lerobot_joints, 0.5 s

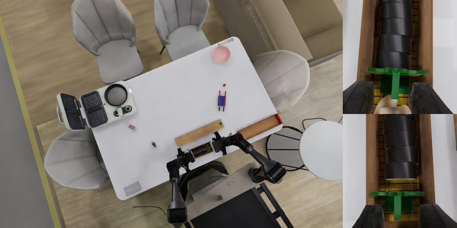R joints 17 92 -61 33 56 -86, 280 -103 101, 1 50 -87, 100 -5 -1, 25. L joints -21 99 -64 -37 55 93, 290 77 93, -3 -49 -87, -100 6 0, 25. Camera 401 135 1497, 13 -5 -99, -42 -91 -1
{"right_j1.pos": 17.4, "right_j2.pos": 91.8, "right_j3.pos": -61.2, "right_j4.pos": 33.1, "right_j5.pos": 55.8, "right_j6.pos": -86.3, "right_grip.pos": 30, "left_j1.pos": -20.6, "left_j2.pos": 98.7, "left_j3.pos": -63.6, "left_j4.pos": -36.5, "left_j5.pos": 55.4, "left_j6.pos": 93.1, "left_grip.pos": 30}

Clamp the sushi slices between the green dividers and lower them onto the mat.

{"right_j1.pos": 17.2, "right_j2.pos": 91.6, "right_j3.pos": -60.8, "right_j4.pos": 33.1, "right_j5.pos": 54.9, "right_j6.pos": -86.9, "right_grip.pos": 32, "left_j1.pos": -20.6, "left_j2.pos": 98.7, "left_j3.pos": -63.6, "left_j4.pos": -36.5, "left_j5.pos": 55.4, "left_j6.pos": 93.1, "left_grip.pos": 31}
